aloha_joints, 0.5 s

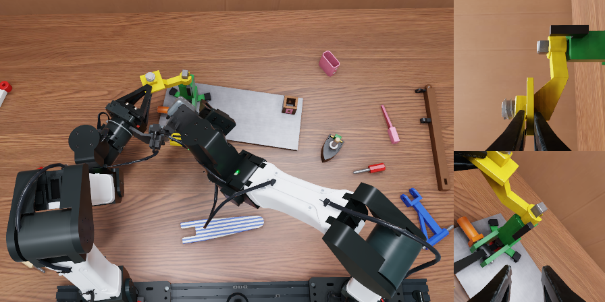R joints 51 105 62 13 31 -23, 386 79 154, 87 24 -42, 47 -66 59, 27. L joints 6 106 29 77 37 92, 425 195 160, 86 -51 1, 1 1 -100, 6. Camera 27 32 912, 33 -1 -95, -2 -100 0
[0.097, 1.857, 0.512, 1.348, 0.648, 1.602, 0.06, 0.892, 1.830, 1.083, 0.221, 0.545, -0.407, 0.29]

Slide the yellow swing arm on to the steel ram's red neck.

[-0.071, 1.780, 0.383, 1.402, 0.250, 1.589, 0.00, 0.892, 1.830, 1.083, 0.221, 0.545, -0.407, 0.29]
